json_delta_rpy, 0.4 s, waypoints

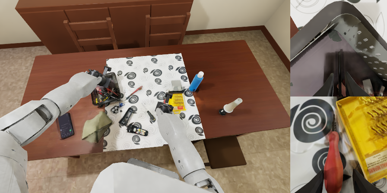R 528 60 19, 50 1 -86, -5 -100 -4, 41. L 581 494 36, 39 -3 -92, -11 -99 -1, 17. Base. Head 17 63. Camera 139 76 920, 43 13 -89, 30 -95 0

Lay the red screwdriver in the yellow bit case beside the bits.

{"right": {"position": {"x": 2.2, "y": 4.0, "z": 2.8}, "rotation": {"roll": 0.4, "pitch": -0.5, "yaw": -0.1}, "grip": 0.00}, "left": {"position": {"x": 0.0, "y": -0.3, "z": -0.1}, "rotation": {"roll": -0.1, "pitch": 0.1, "yaw": 0.0}, "grip": 0.20}}
